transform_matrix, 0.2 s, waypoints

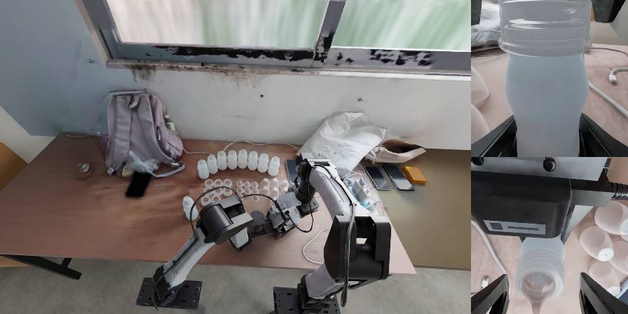R 279 -218 119, -2 0 -100, 91 42 -2, 61. L 273 -210 35, 34 -94 -9, -94 -34 0, 50. Camera -87 -3 799, 67 4 -74, 6 -100 0
right matrix: -0.420 0.907 -0.019 0.279 0.907 0.420 -0.001 -0.218 0.007 -0.017 -1.000 0.119; gripper: 0.061
left matrix: 0.034 -0.939 0.342 0.273 -0.081 -0.344 -0.936 -0.210 0.996 0.004 -0.088 0.035; gripper: 0.050

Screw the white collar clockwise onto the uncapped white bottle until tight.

right matrix: -0.422 0.907 -0.019 0.278 0.907 0.422 -0.001 -0.218 0.007 -0.018 -1.000 0.118; gripper: 0.056
left matrix: 0.033 -0.939 0.341 0.273 -0.082 -0.343 -0.936 -0.210 0.996 0.003 -0.089 0.035; gripper: 0.008
